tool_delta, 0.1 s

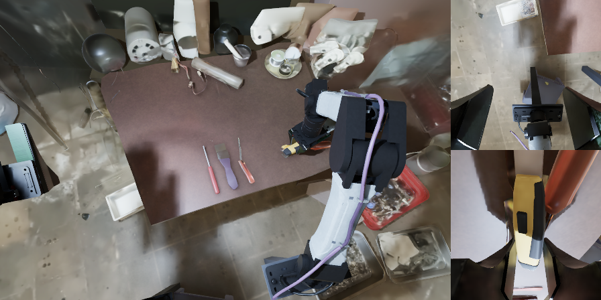R 243 777 330, 14 99 0, 48 -7 -88, 31. L -326 394 103, -10 87 47, 98 -1 21, 87. Camera 800, 0 93 38, 100 0 0

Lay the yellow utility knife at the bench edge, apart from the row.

R505505449500499500469 L500500500500500500501
